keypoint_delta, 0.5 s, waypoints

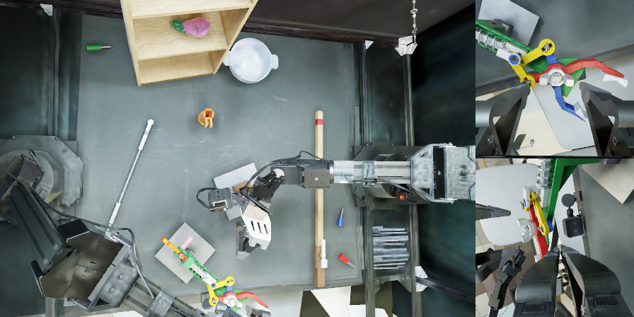R 192 701 -167, -27 49 -83, 15 87 46, 0. L 169 669 -270, -1 100 2, 96 1 -27, 57. Camera 850, 25 96 7, 97 -26 0

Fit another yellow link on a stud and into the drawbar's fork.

R503497503499499501499499501 L502518498507499496498501499
